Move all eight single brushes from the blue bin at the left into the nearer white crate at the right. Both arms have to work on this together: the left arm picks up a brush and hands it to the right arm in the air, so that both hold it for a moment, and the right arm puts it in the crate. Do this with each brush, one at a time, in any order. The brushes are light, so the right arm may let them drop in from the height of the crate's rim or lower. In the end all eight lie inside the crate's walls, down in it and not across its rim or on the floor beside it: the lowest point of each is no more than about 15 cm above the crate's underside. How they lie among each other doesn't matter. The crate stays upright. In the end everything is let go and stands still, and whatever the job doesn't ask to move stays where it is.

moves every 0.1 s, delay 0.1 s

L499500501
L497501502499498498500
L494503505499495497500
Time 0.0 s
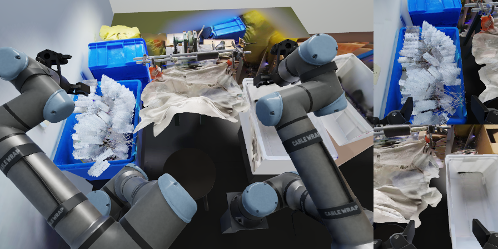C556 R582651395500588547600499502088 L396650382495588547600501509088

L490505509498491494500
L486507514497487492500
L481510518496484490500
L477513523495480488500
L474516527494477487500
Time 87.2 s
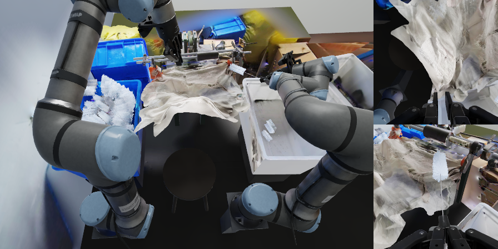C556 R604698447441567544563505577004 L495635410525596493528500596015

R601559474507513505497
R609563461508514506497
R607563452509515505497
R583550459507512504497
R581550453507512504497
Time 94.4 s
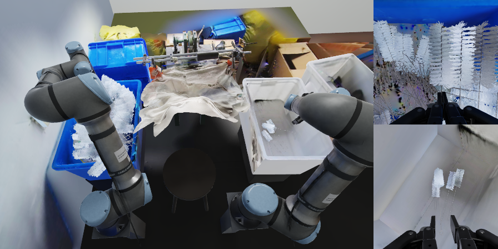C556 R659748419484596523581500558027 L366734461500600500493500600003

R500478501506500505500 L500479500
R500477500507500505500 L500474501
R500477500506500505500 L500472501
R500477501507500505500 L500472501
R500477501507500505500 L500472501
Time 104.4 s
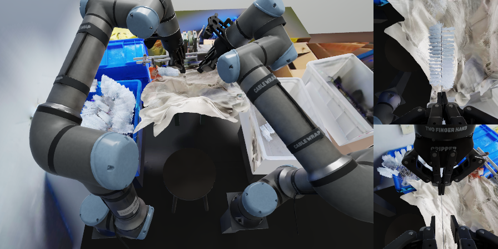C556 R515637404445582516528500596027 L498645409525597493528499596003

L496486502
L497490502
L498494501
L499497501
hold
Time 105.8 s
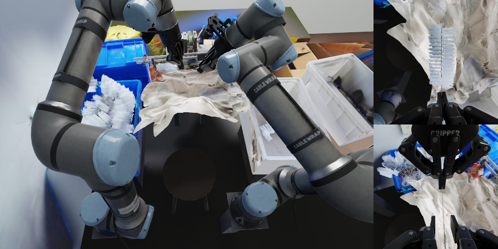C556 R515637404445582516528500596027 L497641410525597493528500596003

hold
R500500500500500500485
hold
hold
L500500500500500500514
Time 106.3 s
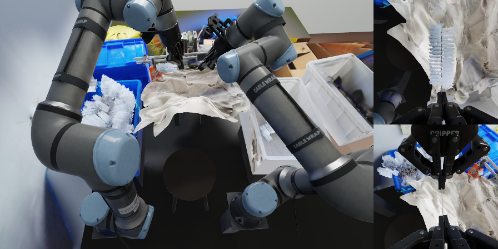C556 R515637405445582516528499596004 L497641410525597493528500596003

L499499500500500500512
L498494500500500500512
L497488501500500500512
L495483501
L495480502
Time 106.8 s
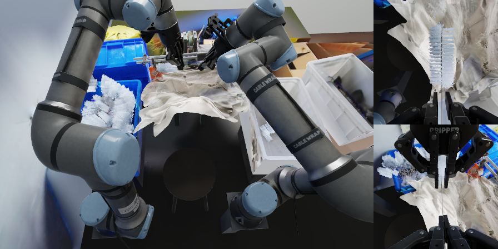C556 R515637405445582516528499596004 L497639410525597493528499596015

L496484501
L497489501
L498494501
L499497500
hold
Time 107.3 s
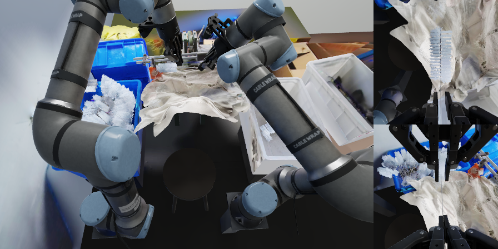C556 R515637405445582516528500596004 L496636410525597493528499596015

hold
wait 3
R501503504500501500497
R506509513499502501497
R515519529499504502497
R527532547498506503497
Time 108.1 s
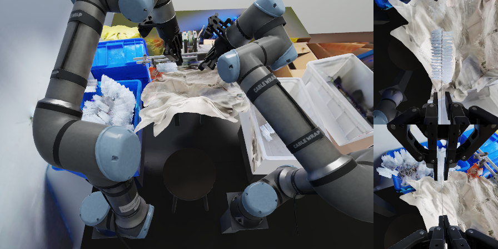C556 R516638406445582517529500596004 L496635410525597493528500596015

R543546564498508504497
R562559579499511505497
R584573588499513507497
R571560570499511506497
R590569570500512507497
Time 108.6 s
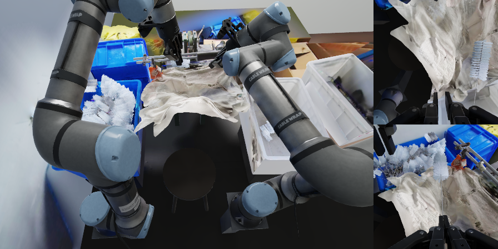C556 R533653427443579522539503592004 L496635410525597493528500596015

R610578568501514508497
R592564552501511506497
R616575549502514508497
R588556533502510506497
R613569529503513507497
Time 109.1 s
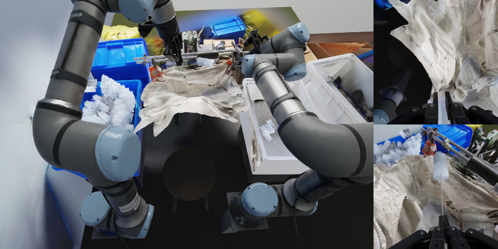C556 R562673444440574530550505587004 L496635410525597493528500596015

R587553519503510506497
R613567513504513507497
R588552507503510505497
R613566499505513507497
R587551496504510505497
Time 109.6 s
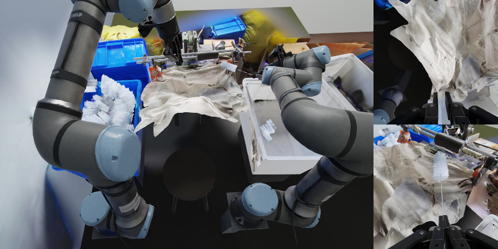C556 R592691448440569540559505580004 L496635410525597493528500596015

R609563485506513506497
R624572472508515507497
R602559474507513505497
R609564462508514506497
R607564452508515505497
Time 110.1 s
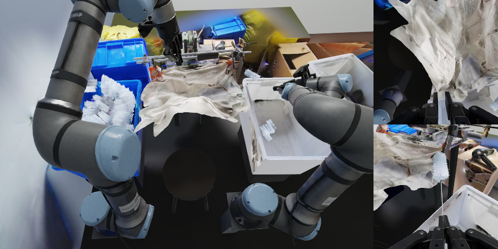C556 R625709442443562553570503572004 L496635410525597493528500596015

R583550459507512504497
R581550453507512504497
R572546452507512503497
R564542454507511503497
R549533461505509502497
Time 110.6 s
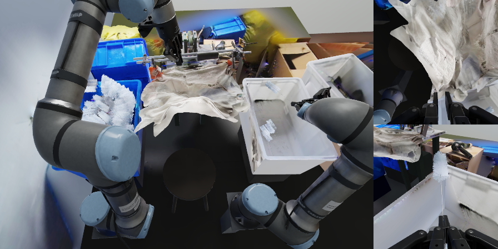C556 R650724427448556565578501562004 L496635410525597493528500596015

R532523473504506501497
R518514483502503501497
R509508491
R504505496
R502503498
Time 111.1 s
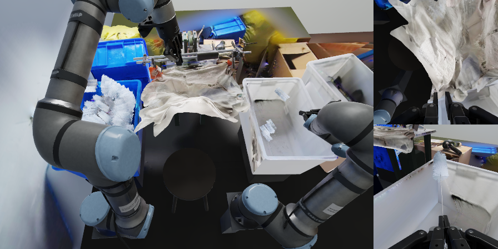C556 R658729421451553569581500558004 L496635410525597493528500596015

R501503499
R501502499
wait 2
L493506510500499501500
L473522537501497502500
L439548574502493504500
L442545569502494504500
L405571597503491506500
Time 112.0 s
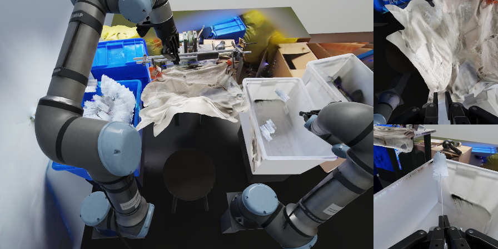C556 R658730420451553569581500558004 L488642420523597495525499597015

L423557575502493505500
L381583596502490507500
L404566572502492506500
L425551553501494505500
L386575564501491507500
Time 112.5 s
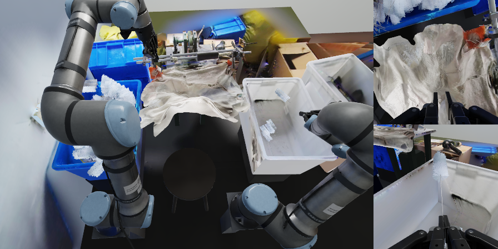C556 R658730420451553569581500558004 L461662446518598499517498599015

L408560548501493505500
L354593561501490508500
L381575545500492506500
L408558532500494505500
L374578530500492507500
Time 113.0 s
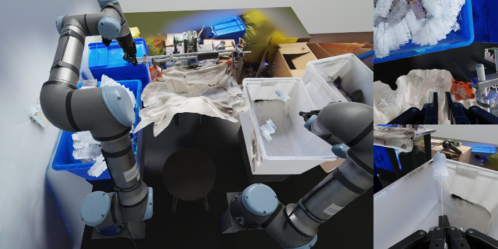C556 R658730420451553569581500558004 L428683463511599501509498600015

L402561520500493505500
L360587517499491507500
L390569510499493505500
L368583503498491506500
L401563499499493505500
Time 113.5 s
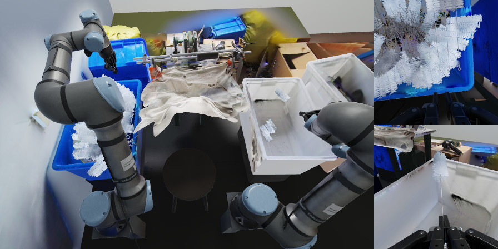C556 R658730420451553569581500558004 L394704470505600501501499600015

L396566493498493505500
L414555490498494504500
L437540491499496503500
L459526493499497502500
L478515496
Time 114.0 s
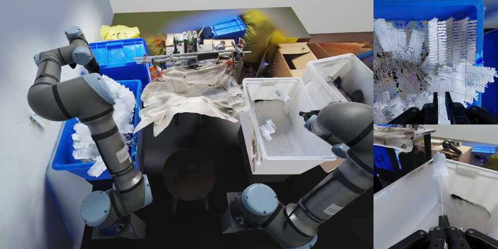C556 R658730420451553569581500558004 L368721469501600500494500600015

L489508498
L494504499
L497502499
L498501499
hold
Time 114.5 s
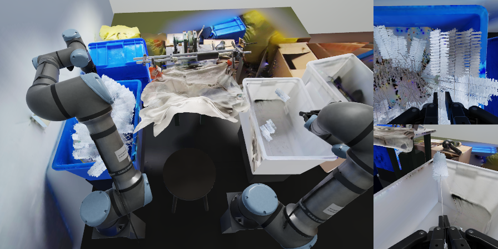C556 R658730420451553569581500558004 L366722468500600500494500600015

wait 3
R500506500495500496497 L500504500
R500512500490500492497 L500508500
R500517500485500489497 L500512500
R500521499483500487497 L500515500
R500522499481500486497 L500517500
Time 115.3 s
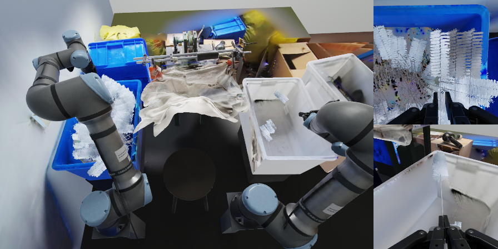C556 R658733420454562564581500558004 L365724468500600500494500600015

R501523499481500485497 L500517500
R501523499480500485497 L500518500
R501523499480500485497 L500518501
R501522499480500485497 L500517501
R501522499480500485497 L501517501
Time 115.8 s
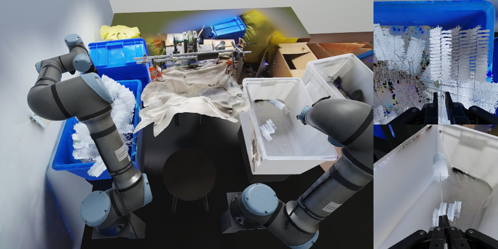C556 R658740420465580549581500558004 L365730468500600500494500600015

R501522499480500484497 L501515500
R501522499480500484497 L501513500
R501522499480500484497 L501510500500500500485
R501522499480500484497 L501507500500500500485
R501516499485500488497 L500504500500500500485
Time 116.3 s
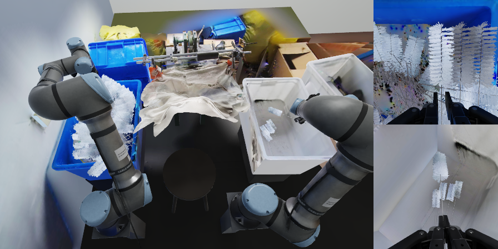C556 R659747419479593530582500558004 L365733468500600500494500600015

R501511500489500492497 L500503500
R500506500494500496523
R500503500497500498523
R499497500500500501523 L501498500
R499491500502500502523 L501495500
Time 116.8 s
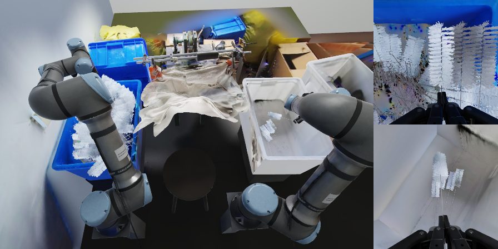C556 R659749419485596522582500558013 L365734468500600500494500600003

R499486501504500504514 L501489500
R500480501506500504500 L501484500
R500478501506500505500 L501478501
R500477501507500505500 L500474502
R500477501506500505500 L500472501
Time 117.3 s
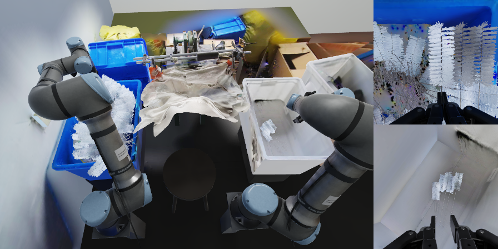C556 R659745419481595526582500558027 L365731468501600499494501600003

R500477501507500505500 L500472501
R500477501507499505500 L500472501
R500477500507499505500 L500472501
R500482500505500504500 L500478501
R500487500503500503500 L500483501
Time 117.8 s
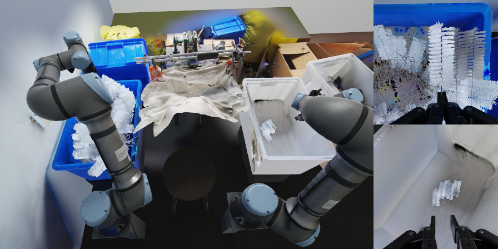C556 R659738420477592533581500558027 L365724468501600499494501600003

R500493500 L500489501
R500496500 L500492501
R500498500 L500494501
L500495501
L500495501
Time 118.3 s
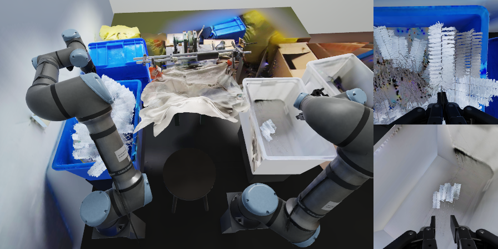C556 R659736419476591534581500558027 L365722468501600499494501600003

L500496501
L500497501
L501498500
hold
hold
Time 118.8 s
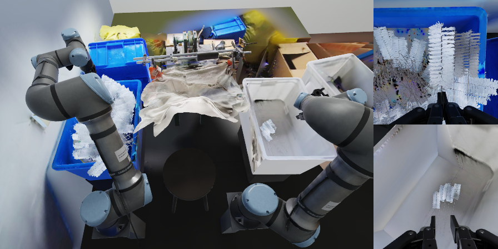C556 R659736420475591534581500558027 L365721468500600500494500600003

hold
hold
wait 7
R495497504
R481486514501497500500
R459469529501494500500
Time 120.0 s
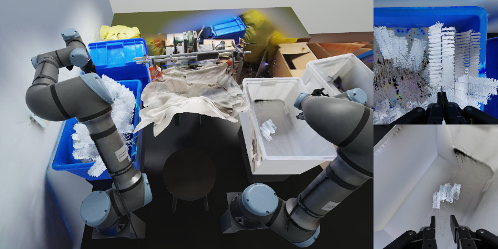C556 R658736420475591534581500558027 L366721468500600500494500600003

R430449544502491500500
R399428556503487500500
R413439545502489500500
R389425546503487501500
R415443532502490501500
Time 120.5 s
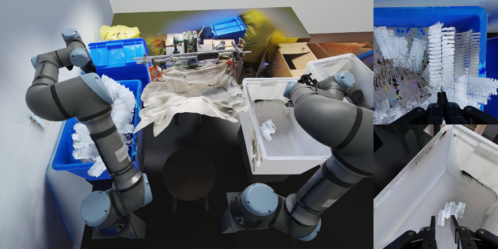C556 R636719434472590533575499566027 L366721468500600500494500600003

R386426531503487502500
R411443521502490502500
R379423517503486502500
R405440510502489502500
R373421501502485503500
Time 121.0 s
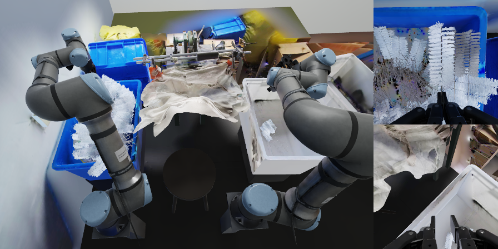C556 R605699443466589532566498575027 L366721468500600500494500600003

R402438498502489502500
R373420484502485503500
R403439484502489503500
R379423468502485504500
R408441472502489503500
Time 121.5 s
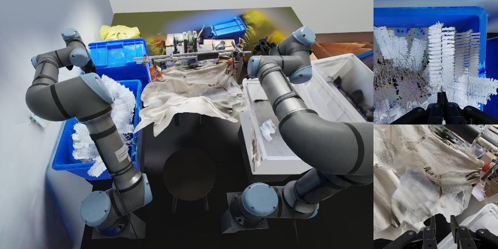C556 R572679442460587529556498583027 L366721468500600500494500600003

R389426455502485504500
R416444462501489503500
R403432445501486504500
R399426430501485505500
R420440440500487504500
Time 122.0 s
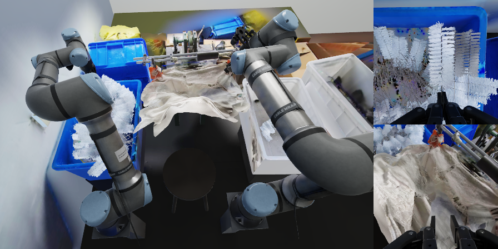C556 R542659430453585525544498590027 L366721468500600500494500600003

R422438431500487504500
R432443430500487504500
R441448432500488504500
R455459444500491503500
R471472461500494502500
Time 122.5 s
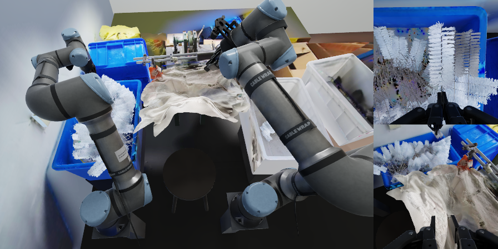C556 R519641410447583518531499595027 L366721468500600500494500600003

R483484476500496501500
R491491487
R496496494
R498498497
R499499499
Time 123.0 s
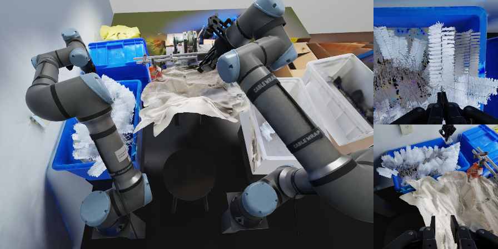C556 R515637405445582517528500596027 L366721468500600500494500600003

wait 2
L517491503500501499497
L564467506501504497497
L632431505502509494497
L624433504503508495497
L599445502502506496497
L643423486502509493497
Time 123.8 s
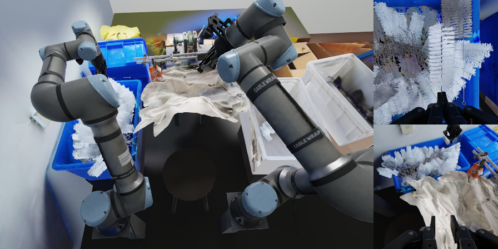C556 R515637405445582516528499596027 L391709469504600501500499600003

L614439486501507494497
L592450487501506495497
L644423463501510493497
L617437467501508494497
L595448471501506495497
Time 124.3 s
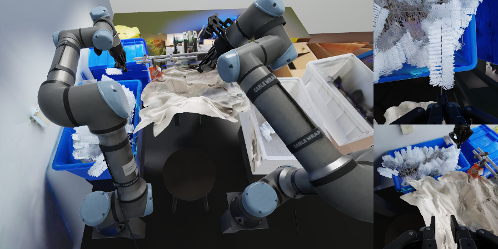C556 R515637405445582516528500596027 L426691463511599501508499600003

L640423439500510493497
L611439448500508494497
L590450455500506495497
L623430422499509493497
L596444435499507494497
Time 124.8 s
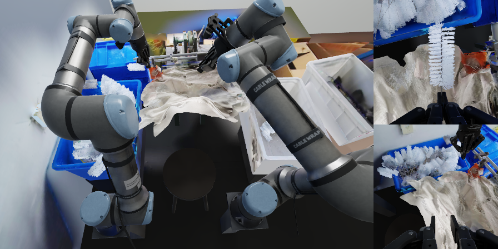C556 R515637405445582516528500596027 L458673448517599499515498599003

L576455446499506495497
L596441418498508494497
L573454434498507495497
L587444412497508494497
L564457431498506496497
